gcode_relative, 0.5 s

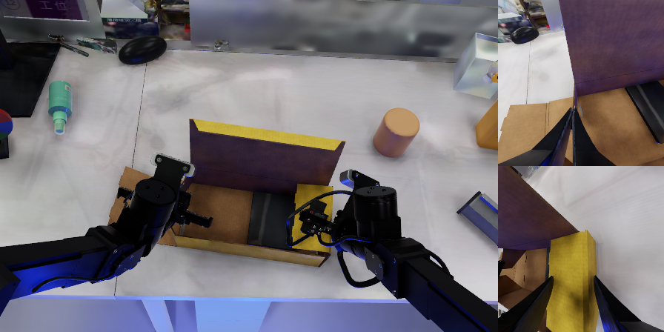R 366 -170 65, 57 35 -74, -6 -88 -46, 58. L 405 94 66, 80 -22 -55, -28 -96 -1, 3. Camera -4 -1 857, 51 -3 -86, 6 -100 7

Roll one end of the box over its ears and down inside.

T1 G91 G1 X1.7 Y-2.7 Z-15.1 A-19.3 B1.6 C-0.4 S32.4
T2 G91 G1 X0.2 Y0.3 Z0.1 A0.0 B0.0 C0.0 S0.0
